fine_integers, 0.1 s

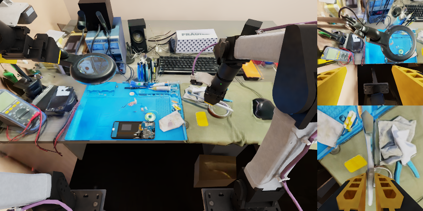R 347 -216 69, 6 13 -99, 88 -48 -1, 13. L 272 291 316, 46 0 -89, -2 -100 -1, 93. Camera -69 -14 560, 62 0 -78, -1 -100 0
34716,-21627,6884,-26304,-15520,-1849,1335,27190,29130,31636,-30469,315,-7363,9300

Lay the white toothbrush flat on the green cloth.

29976,-27980,7684,-25297,-16772,-1984,0,27187,29128,31640,-30469,316,-7365,9300
